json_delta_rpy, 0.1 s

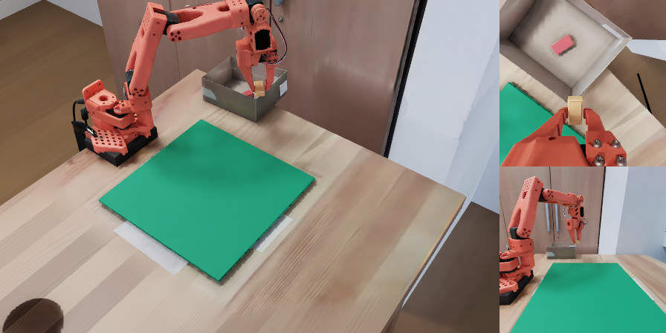R 154 200 87, 4 2 -100, 71 70 4, 14. Camera 620 -437 671, -44 56 -71, 79 61 -1

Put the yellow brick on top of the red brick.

{"arm": {"position": {"x": -1.3, "y": 1.1, "z": -0.6}, "grip": 0.00}}
